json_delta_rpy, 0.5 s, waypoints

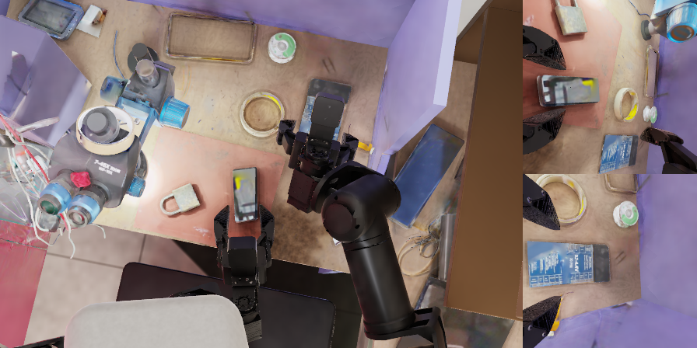R 505 -136 66, 57 -4 -82, -6 -100 1, 92. L 326 -21 22, 80 18 -57, 21 -98 0, 57. Camera 197 -81 1254, 16 3 -99, 19 -98 0

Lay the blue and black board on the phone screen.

{"right": {"position": {"x": -0.1, "y": 0.2, "z": 0.0}, "rotation": {"roll": -0.1, "pitch": 0.0, "yaw": 0.0}, "grip": 1.00}, "left": {"position": {"x": -45.3, "y": 29.6, "z": 28.1}, "rotation": {"roll": 0.3, "pitch": 0.0, "yaw": 0.2}, "grip": 0.63}}
